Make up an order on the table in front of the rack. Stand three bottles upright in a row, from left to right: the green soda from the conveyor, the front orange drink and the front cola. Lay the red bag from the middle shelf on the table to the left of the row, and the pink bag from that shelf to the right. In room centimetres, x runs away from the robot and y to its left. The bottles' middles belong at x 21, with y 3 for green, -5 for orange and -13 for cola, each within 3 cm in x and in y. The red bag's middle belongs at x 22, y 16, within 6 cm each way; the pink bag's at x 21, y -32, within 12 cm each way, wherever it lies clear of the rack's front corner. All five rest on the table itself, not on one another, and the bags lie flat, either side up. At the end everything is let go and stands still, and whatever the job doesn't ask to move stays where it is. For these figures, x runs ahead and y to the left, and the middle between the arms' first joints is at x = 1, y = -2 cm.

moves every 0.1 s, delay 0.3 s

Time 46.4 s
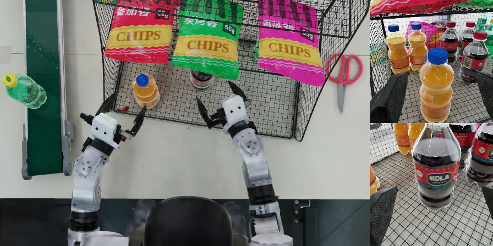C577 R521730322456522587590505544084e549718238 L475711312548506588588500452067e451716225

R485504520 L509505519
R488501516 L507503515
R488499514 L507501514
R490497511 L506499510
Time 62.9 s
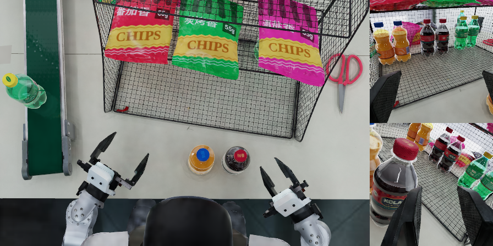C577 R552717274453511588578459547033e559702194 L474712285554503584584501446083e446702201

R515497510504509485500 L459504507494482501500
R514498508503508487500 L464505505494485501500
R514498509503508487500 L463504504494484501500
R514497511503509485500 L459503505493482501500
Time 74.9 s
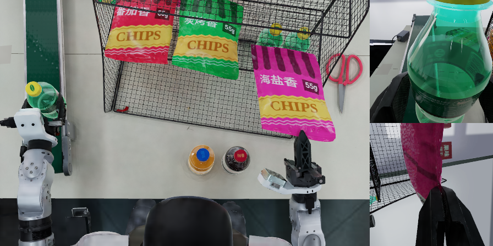C577 R561685283489455589508411456000e557708199 L428705311496521598600500504061e434702221

R515509471505504502500 L524509489500509499490
R520515465504506501500 L530511486499511499490
R514510475502504501500 L521509491499507499490
R518512479501507501500 L521508490500508499490
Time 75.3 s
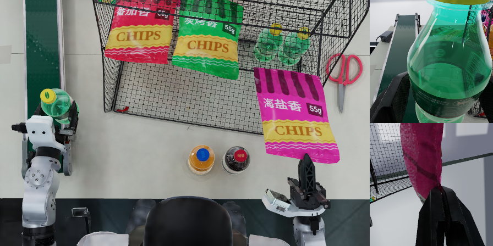C577 R563687272488449585511414450000e555702193 L436706307507521598600500493061e435701217

R524515478501511501500 L525511488499509499490
R530519476500514501500 L530513486499511499490
R531521478498517500500 L535513485499513499490
R532523481497519500500 L537514483499514499490
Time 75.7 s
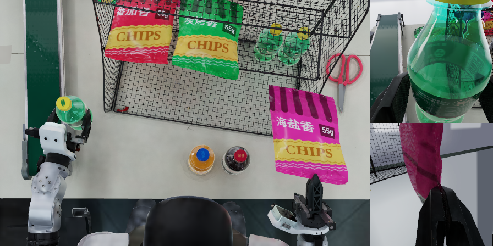C577 R568691263494446584508416446000e552700189 L445707304518521596598500482061e436701214

R527520485497516500500 L531514485499512499490
R526522489495516501500 L532514485499512499490
R527525490494516501500 L535515484499513499490
R524524491494515501500 L533514484498511498490
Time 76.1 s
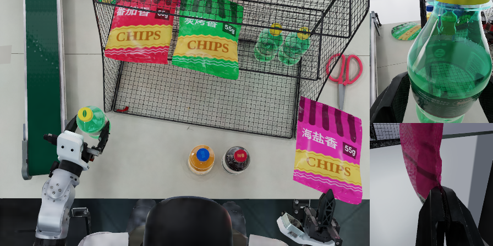C577 R578698257510446584498416446000e549701189 L456710299533521592594500466061e438701210

R522528493491514502500 L534514484499512498490
R521533493490515503500 L536515483499513498490
R519532494490513503500 L533515483498512498490
R515536496488511504500 L532517483497511498490
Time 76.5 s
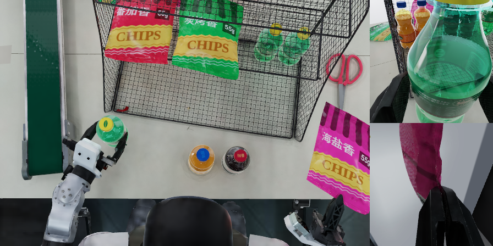C577 R585705255524451584491413452000e547703191 L466714295546521586588501453061e439702209

R512540498486509506500 L535518482497512498490
R510539498486508506500 L534517483498512498490
R507540499485505506500 L536518482498512498490
R504541499484502507500 L538518481498513497490
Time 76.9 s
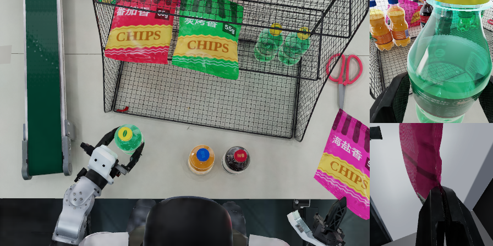C577 R590715254537461584488408463000e547705193 L476717290558521579580501441061e440703208

R501532499488501506500 L531515484498510497490
R500530499488500505500 L528514485498509497490
R498530500488499505500 L527513486498508497490
R498525499490499504500 L523511488498507497490
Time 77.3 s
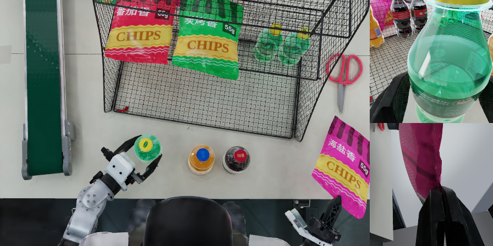C577 R593729255544479588495402479000e547707195 L488723284570522568569502428061e442705209

R499521498492499503500 L520511489497505497490
R499520497493500503500 L518512490497505497490
R499516497494500502500 L516510491498504497490
R499515496495500502500 L512509492498503497490
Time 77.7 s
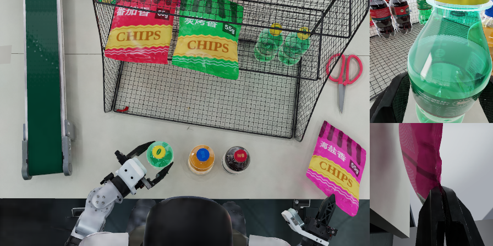C577 R592736256543489590499401488000e548708196 L493725282575522563564502423061e443706210

R500514496496500502500 L510508493498501497490
R500515496496500502500 L509508494498501497490
R499513495496500502500 L509507494498501496490
R499512495496500501500 L509507495498501496490
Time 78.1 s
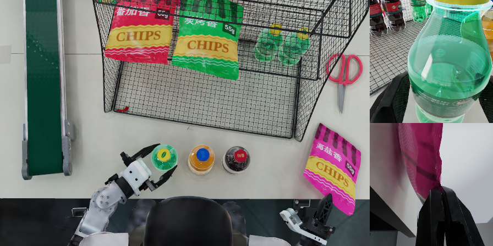C577 R592740257543494590501400492000e549709197 L495729280576522561562502421061e444707210

R499512495496500501500 L509507495498501496490
R499513495496500501500 L508507495498501497490
R499512495496500502500 L508506494498500497490
R499509495497500501533 L509504494498500497524
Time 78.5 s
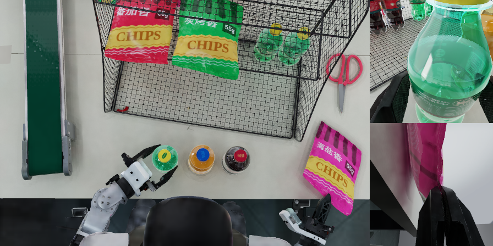C577 R592743257543496590502400494000e550709198 L495731280577522560561502421061e445708210

R499506495498500501533 L509502494498501496524
R499505496498500501524 L508504494496501497518
R499504496498501501505 L507507493495500498500
R499504496 L507508493495500498500
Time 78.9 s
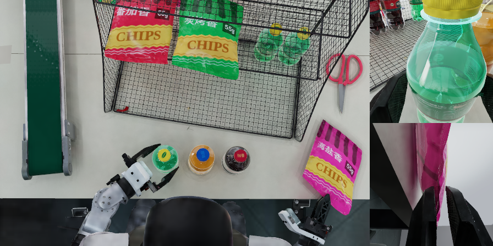C577 R592745257543497590503400496019e551710199 L496731280577520561561503421073e446708211

R499504496 L507507493495500497500
R498504496 L507507493495500497500
R498504496 L507508493495500497500
R498504496 L507508493495500498500
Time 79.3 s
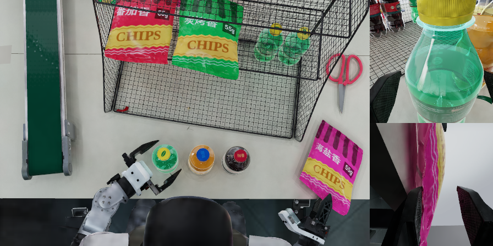C577 R592745257543498590502400496033e551710200 L496730281577520561561504421083e446709211

R498504496 L507508492495501498500
R498504496 L507507492495501498500
R499503496 L507507492495501498500
R499503496 L507507493495500498500
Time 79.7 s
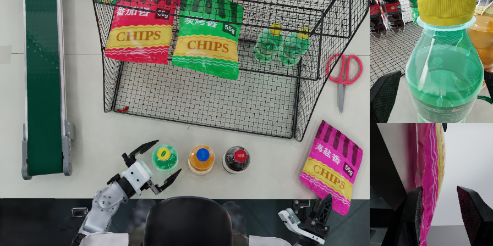C577 R592745257543498590503400496033e551710200 L496730281577519561561504421083e446709211

R499503496 L507507493495500498500
R499503496 L507507493495501498500
R499503496 L507508492494501498500
R499502498 L507508492494501498500
L507508493495500498500
L507507493495500498500
L507507493495500498500
L507507492495501498500
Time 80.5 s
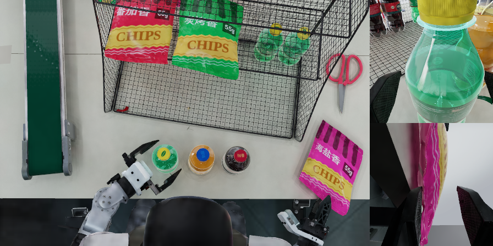C577 R592746256543499590503400497033e550710199 L496731281577520561561504421083e446709211

R498500493 L500505486495501498500
R495500487 L492503480495501498500
R492499481 L482499474495500497500
R489499478 L477496472496499496500
R491499483 L483496477497499496500
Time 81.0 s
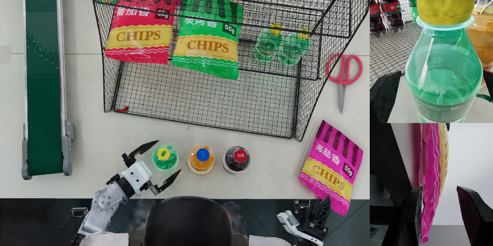C577 R592746254544500590503400498033e550709198 L495730280577520560561504421083e445708210

R493500487 L484492483501499499460
R495501489 L483491486505499501460
R496501491 L483487491510498505462
R498501495 L486485498514497506482
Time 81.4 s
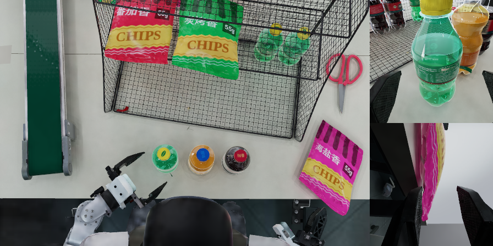C577 R588746248544499590503400497033e548707195 L487728273578520560560505420077e442701204

R499501498 L490487504515496509493
L492487507515495510500
L493488510514494511500
L494488513514493511500
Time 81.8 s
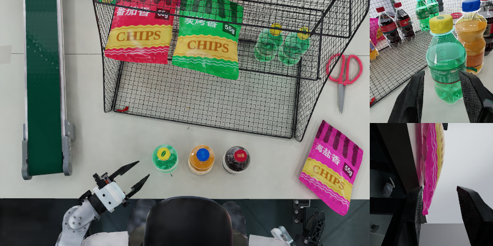C577 R587746246544499590503400497033e547707195 L481721272576514563560523423033e441698202

L495490517514492511500
L496491519513492511500
L497492520512491512500
L497493522511490512500
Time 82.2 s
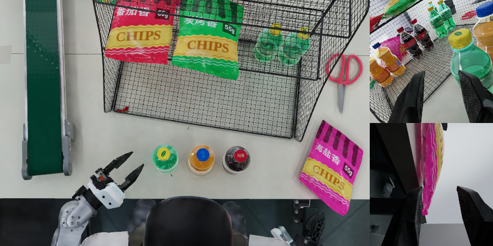C577 R587746246544499590503400497033e547707195 L479714277571509570558548434033e442700202

L497495524511488513500
L497496526510488513500
L498497527509487514500
L498496528508487514500
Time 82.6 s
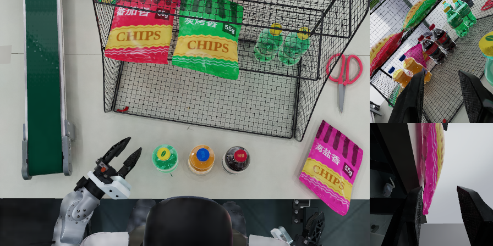C577 R587746246544499590503400497033e547707195 L479707286563503578553571454033e444704206

L499497528507486514500
L500498528506486514500
L500499528505486514500
L500499528504486515500
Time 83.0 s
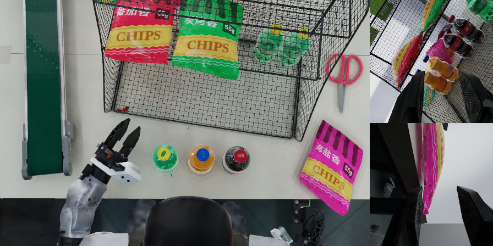C577 R587746246544499590503400497033e547707195 L479703295554500584544585472033e446709211

L501499526503485515500
L501500523501486514500
L501503515500490510500
L501503511499491508500
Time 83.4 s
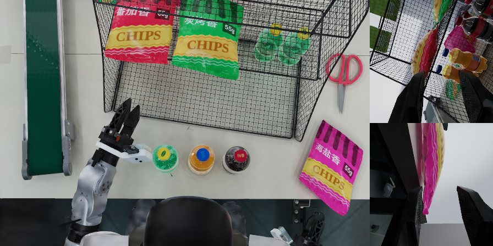C577 R587746246544499590503400497033e547707195 L479699305541498591530595488033e449714220

L501503510499492507500
L502501510499492507500
L502502508499494506500
L502505504498496503500
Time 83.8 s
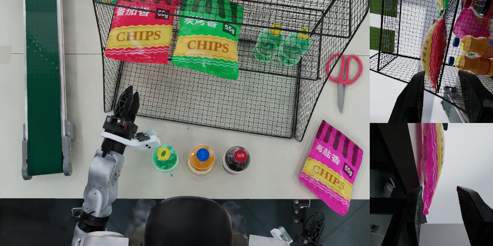C577 R587746246544499590503400497033e547707195 L479697311530499595516599496033e452716226

L502505504497496502500
L502504504497495503500
L503502505498495504500
L503502505499495505500
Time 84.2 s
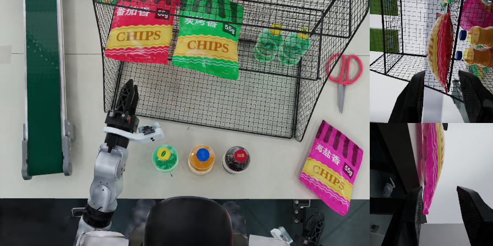C577 R587746246544499590503400497033e547707195 L479695314524500597506600499033e454717230

L503503503499497502500
L503506501498498500500
L504507500497499498500
L504507500497499498500
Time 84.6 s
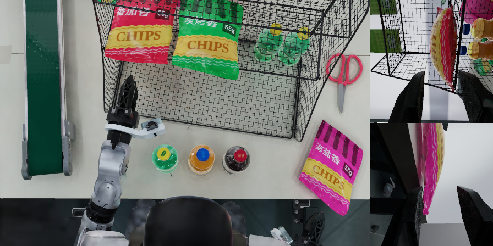C577 R587746246544499590503400497033e547707195 L479694316519500598499600500033e455717233

L504506500498500497500
L504506500498500497500
L504506500498500497500
L504506500498500497500
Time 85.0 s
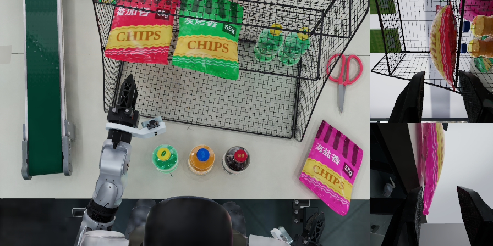C577 R587746246544499590503400497033e547707195 L479694316518501598497600500033e455717233

L504506500498500497500
L504506500498500497500
L504506500498500497500
L504506500498500497500
L504505499
L502504499
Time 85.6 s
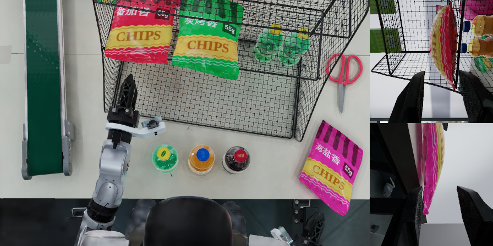C577 R587746246544499590503400497033e547707195 L479694316518501598498600500033e455717233

L501503499
L500502499
L500502500
L500502500
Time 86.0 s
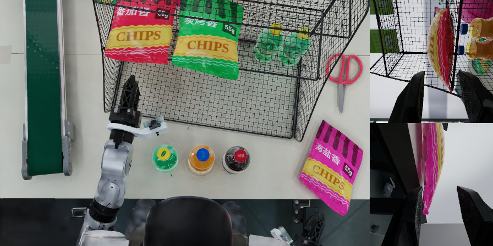C577 R587746246544499590503400497033e547707195 L480695316518502598499600499033e456717234

L500502500
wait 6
L500501506
L499501513499501500500
L500500519
L500501521
L500501520
L501501519
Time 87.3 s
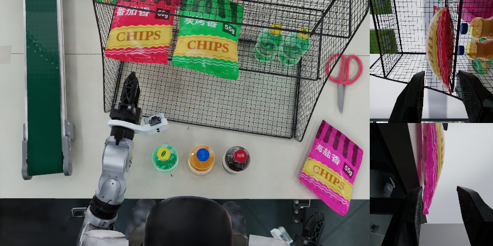C577 R587746246544499590503400497033e547707195 L480695318518502598499600498033e456717236

L501500519
L502499518
L502499516
L502499514
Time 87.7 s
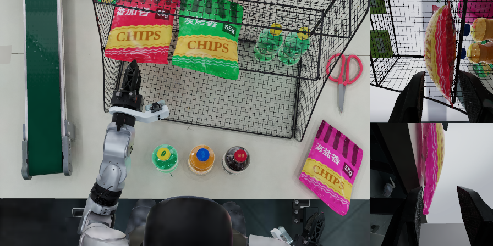C577 R587746246544499590503400497033e547707195 L480696325518503598499600497033e457716242

L502498508501501499467
L501498504501502499467
L501496501501502499481
L500496501501501499489
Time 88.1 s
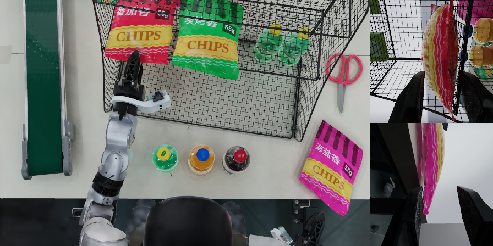C577 R587746246544499590503400497033e547707195 L481696330518503598499600497026e457715246

L500496501501500499490
L499496501501500499490
L500489501
L500482501
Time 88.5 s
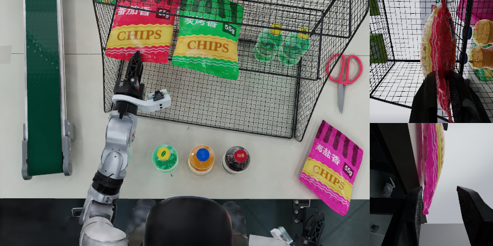C577 R587746246544499590503400497033e547707195 L481697331519503598499600497010e457715246

L500476496
L499472492504500499491
L499476487506500499491
L499482485507500499491
L499487485507500499491
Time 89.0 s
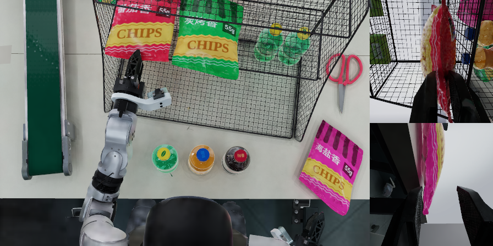C577 R587746246544499590503400497033e547707195 L482693330520505598499600495010e457714247

L500489488506500499491
L501489490505500500491
L501491493504500500491
L500492493504500500491
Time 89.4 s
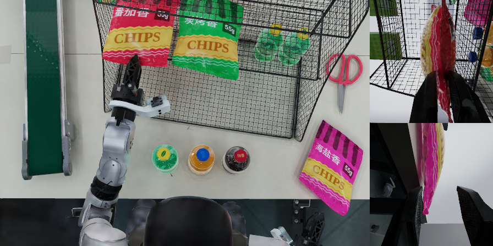C577 R587746246544499590503400497033e547707195 L481689326520500598501600500010e457715245

L500494493503500499491
L501493491504500499491
L501492493504500499491
L501493495503500500491
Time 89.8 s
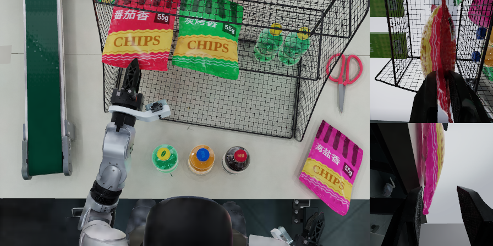C577 R587746246544499590503400497033e547707195 L482688323519497598501600503010e457716243

L500494498
L500495499
L500496499
L500496499
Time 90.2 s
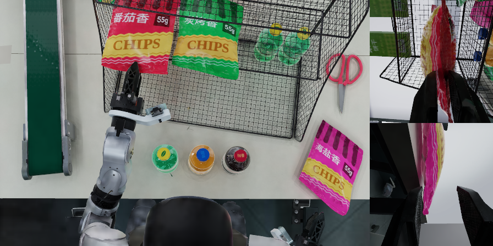C577 R587746246544499590503400497033e547707195 L482687321519495598501600505010e457716242

L500496499
L500496499
L500496499
L500496499
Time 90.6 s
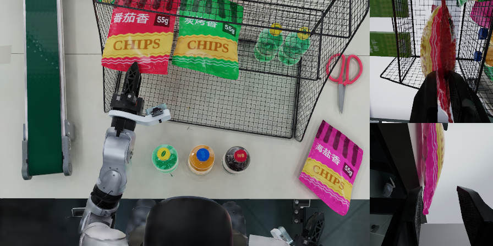C577 R587746246544499590503400497033e547707195 L482687321519495598501600505010e456716240

L500497499
L500497500
L500497500
L500497500
L498497490506502499491
L497496480511504498491
L496497468516506497491
L497495462519507496491
L498495464517506496491
L498496464515505496491
L496500463513504497491
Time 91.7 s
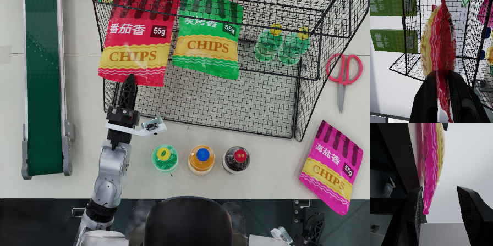C577 R587746246544499590503400497033e547707195 L479689314522484596503599515010e454716231

L495505460511504497491
L497501472509503497491
L496504473507502497491
L494510470505500498491
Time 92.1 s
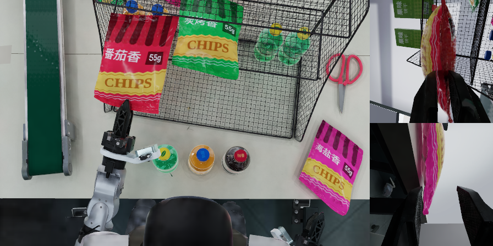C577 R587746246544499590503400497033e547707195 L477691301525470592508595529010e452714216

L492519464503499499491
L495512474503500500491
L495514476502499500491
L493519473499498500491
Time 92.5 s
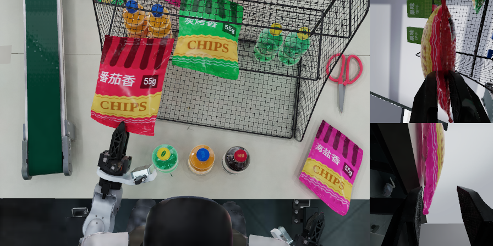C577 R587746246544499590503400497033e547707195 L474695289524462589510593536010e451708204

L490526468497496500491
L494518476498497499491
L493520478497496500491
L492524476495495500491
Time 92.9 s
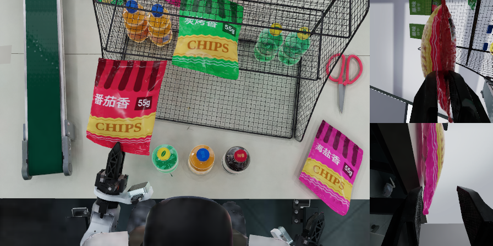C577 R587746246544499590503400497033e547707195 L472701280522462590509593537010e453703197

L489532472492494500491
L492523479494496500491
L492526481493496500491
L492530479492495500491
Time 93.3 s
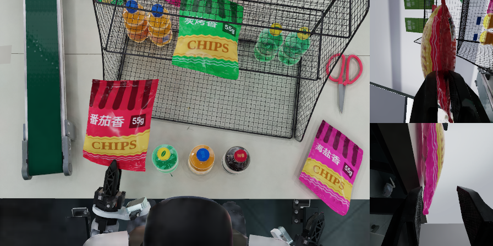C577 R587746246544499590503400497033e547707195 L469707273518465592506594534010e454699192

L490537475489493500491
L492528480491495500491
L493529482490496500491
L494534481489496500491
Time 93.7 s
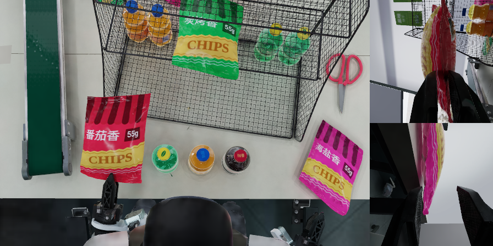C577 R587746246544499590503400497033e547707195 L466716267513472595504596528010e456697190

L495533482489496500491
L496532483489496500491
L497530484490497500491
L498525486491498500491
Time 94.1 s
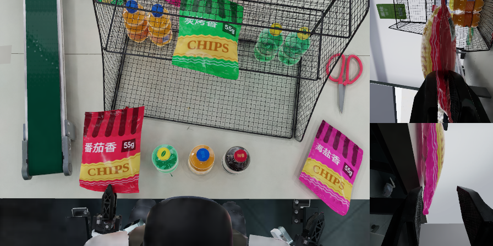C577 R587746246544499590503400497033e547707195 L464726262509482598501598518010e457697190

L499522489493499499491
L500520492494499499491
L500516493495499499491
L500515493495499499491
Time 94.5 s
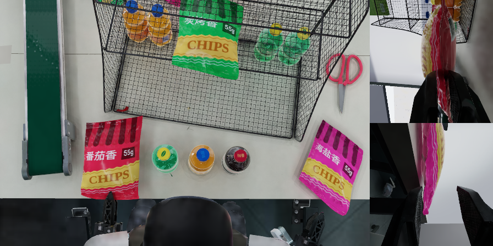C577 R587746246544499590503400497033e547707195 L463735259506491599500600509010e458698190

L499514493495500500491
L499514494495500500491
L499511493496499499491
L500511494496499499491
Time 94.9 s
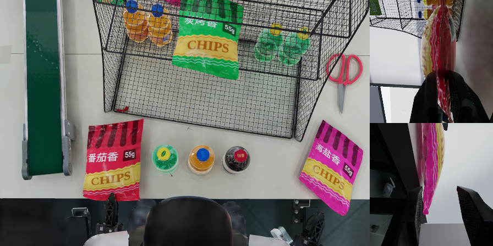C577 R587746246544499590503400497033e547707195 L463740258506495600500600505010e459700192

L500511494496499499491
L500512494496500499491
L499511494496499499491
L500508493496499499524
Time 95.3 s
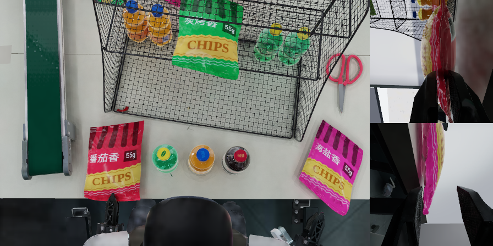C577 R587746246544499590503400497033e547707195 L463743258506497600500600503010e459701193

L500505493497499499524
L500504494498499499518
L499504494
L499504494
